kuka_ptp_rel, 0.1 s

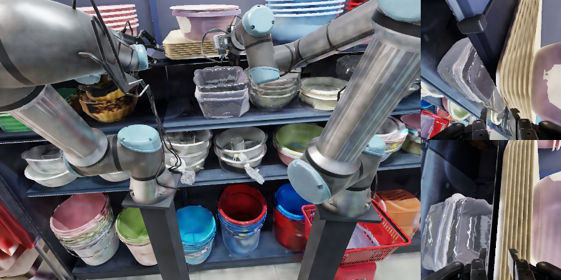R joints 127 -104 132 -183 -105 96, 375 63 368, 85 32 -41, 38 16 91, 31. L joints 106 -124 140 -154 -143 122, 338 321 370, 65 -64 -41, 34 -23 91, 33. Camera -559 -4 559, 83 14 -53, 13 -99 -6

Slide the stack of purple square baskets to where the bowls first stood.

R: PTP_REL {A1 -4.00, A2 2.54, A3 2.13, A4 -4.73, A5 4.81, A6 -2.08}
R: GRIP(0.0)
L: PTP_REL {A1 -1.77, A2 3.71, A3 1.39, A4 -4.23, A5 2.34, A6 0.12}
L: GRIP(0.2)
